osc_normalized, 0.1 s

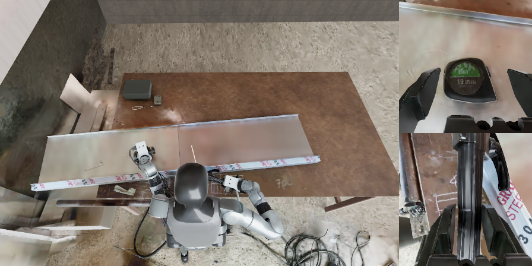R 170 -138 86, 30 68 -67, 95 -25 18, 27. L 344 304 75, 76 28 -58, 33 -94 -2, 82. Camera -145 -18 1160, 49 1 -87, 3 -100 1

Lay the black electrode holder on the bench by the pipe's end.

[-0.005, -0.038, -0.016, -0.038, -0.017, 0.026, 1.00, -0.002, -0.002, 0.002, 0.003, 0.022, 0.024, -1.00]
